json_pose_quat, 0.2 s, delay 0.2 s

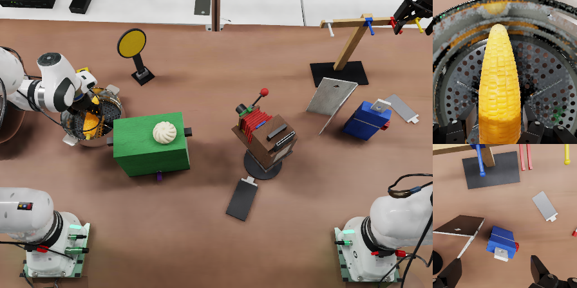R 540 -588 430, -8 -1 -100, -2 -100 1, 90. L 450 503 32, 0 0 -100, 1 -100 0, 64. Camera -151 -7 1105, 42 0 -91, 2 -100 1
{"right": {"position": [0.540, -0.588, 0.430], "rotation": [0.006, 0.999, -0.009, -0.042], "gripper": 0.090}, "left": {"position": [0.450, 0.503, 0.032], "rotation": [0.001, -1.000, -0.007, 0.002], "gripper": 0.064}}

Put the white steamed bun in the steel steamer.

{"left": {"position": [0.448, 0.502, 0.047], "rotation": [0.000, -1.000, -0.007, 0.004]}}
